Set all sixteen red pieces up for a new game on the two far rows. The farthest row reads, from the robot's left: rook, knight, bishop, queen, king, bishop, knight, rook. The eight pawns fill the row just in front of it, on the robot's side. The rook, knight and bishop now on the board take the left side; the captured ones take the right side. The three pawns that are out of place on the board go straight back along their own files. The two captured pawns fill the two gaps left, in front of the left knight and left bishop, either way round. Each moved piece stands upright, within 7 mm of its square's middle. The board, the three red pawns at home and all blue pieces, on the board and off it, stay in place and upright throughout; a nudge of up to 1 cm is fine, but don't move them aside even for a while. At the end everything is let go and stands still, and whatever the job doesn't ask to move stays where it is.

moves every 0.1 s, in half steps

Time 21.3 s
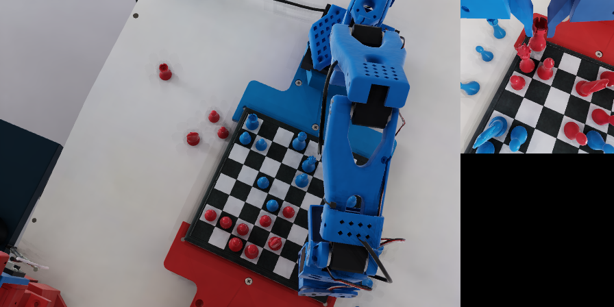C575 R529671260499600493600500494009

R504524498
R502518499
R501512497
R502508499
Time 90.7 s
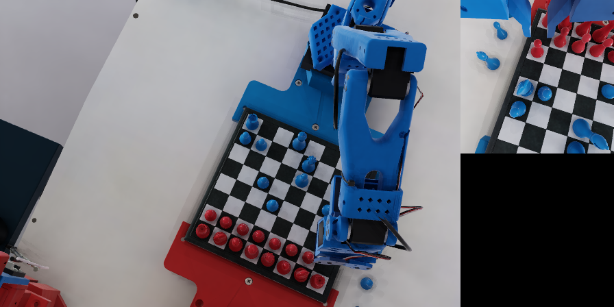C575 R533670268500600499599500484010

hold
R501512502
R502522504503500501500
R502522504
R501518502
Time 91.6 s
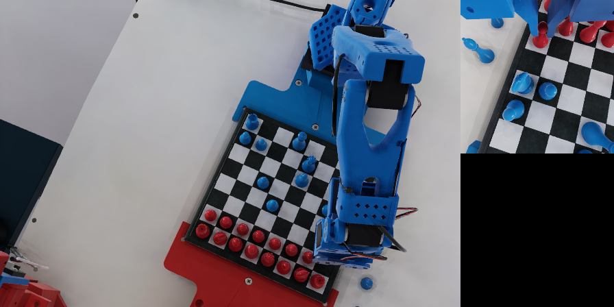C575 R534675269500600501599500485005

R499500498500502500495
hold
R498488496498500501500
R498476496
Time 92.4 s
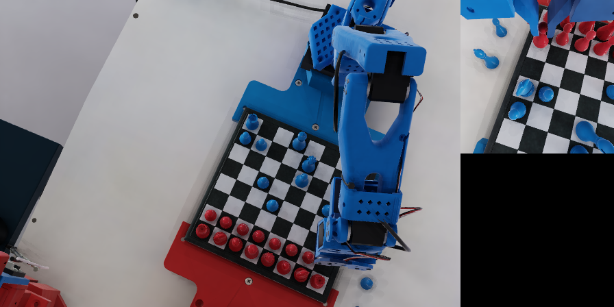C575 R534671268500600499599500485004

hold
hold
R491502489
R481504478
R484508479500496500496
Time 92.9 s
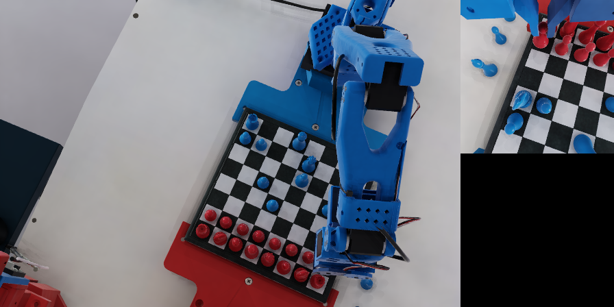C575 R533671265500600498599500487004

R488512488500496500496
R493514494
R494514496500500500496
R497512497
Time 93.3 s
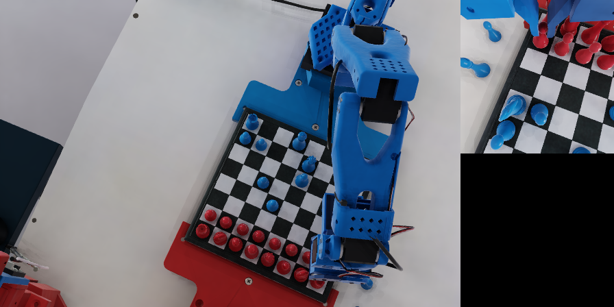C575 R532674264500600500599500489004

R497508497
R495502498
R495500498
R495500498
R495500498
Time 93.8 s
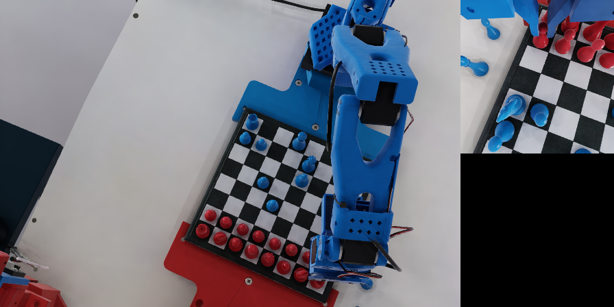C575 R532675264500600501599500489004

R495500498
hold
hold
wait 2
R500500500500500500514
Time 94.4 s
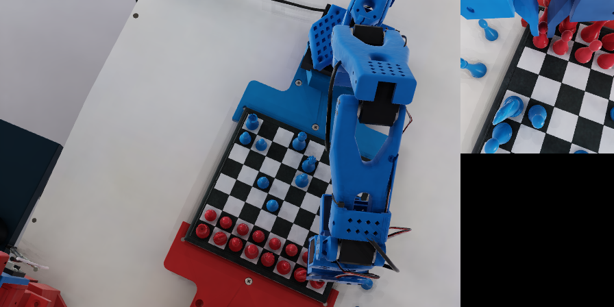C575 R532675264500600500599500489005

R500500500500500500506
hold
hold
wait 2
R499484498
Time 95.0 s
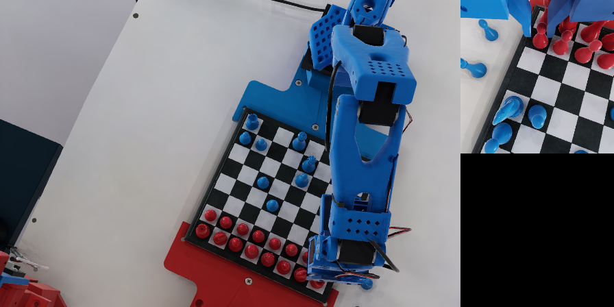C575 R532674264500600500599500489010

R499470498498500501500
R500454500
R498444501496500500500
R494436516
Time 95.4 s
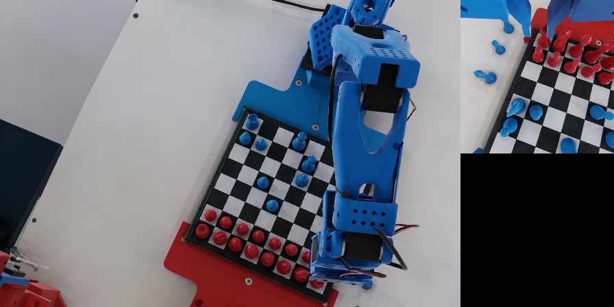C575 R531665264500600497599500489010

R490430531500500500500
R484452542503500501529
R478472545498500501529
R482488543503500501521
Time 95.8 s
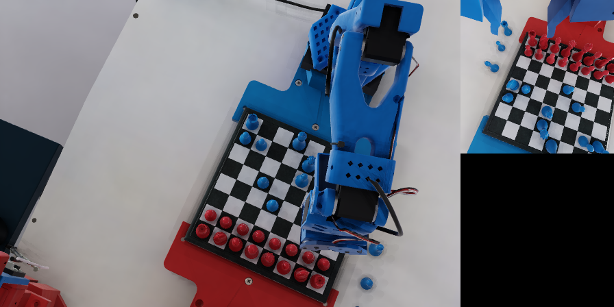C575 R527656272500600498599500489036

R488496536504500500506
R494500522
R500500509
hold
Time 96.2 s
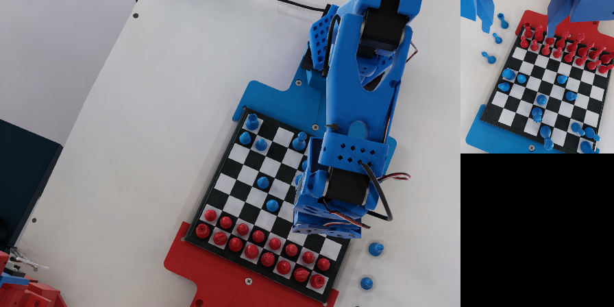C575 R526656275500600499599500489039

hold
hold
hold
hold
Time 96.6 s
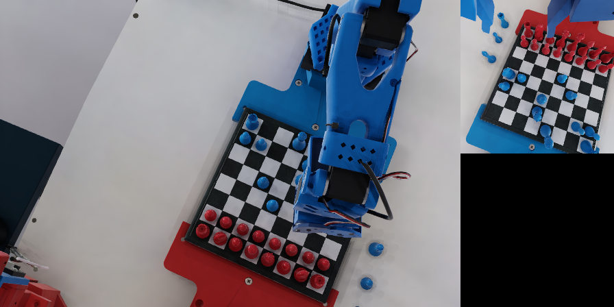C575 R526656275500600499599500489039

hold
hold
hold
hold
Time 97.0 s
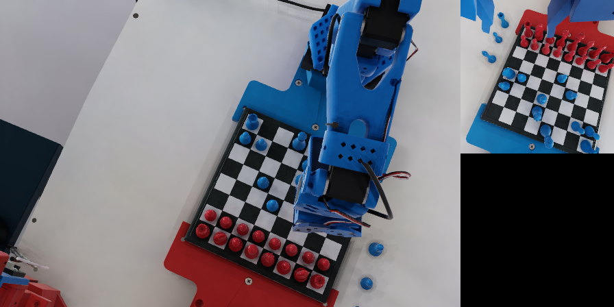C575 R526656275500600499599500489039

hold
hold
hold
hold
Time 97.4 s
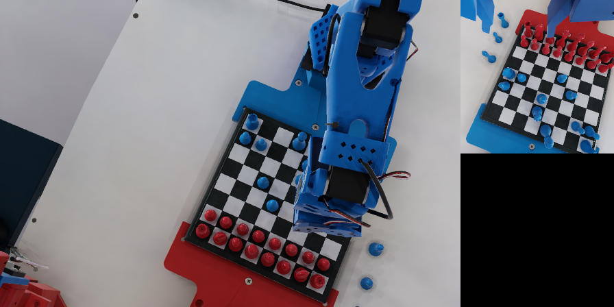C575 R526656275500600499599500489039

hold
hold
hold
hold
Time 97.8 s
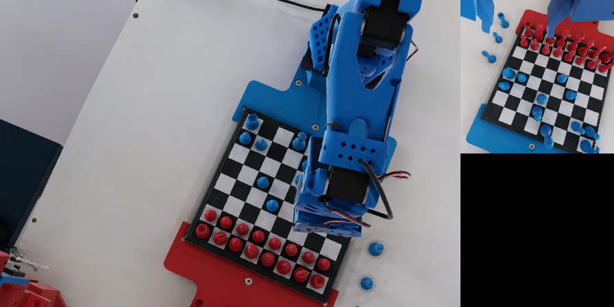C575 R526656275500600499599500489039

done
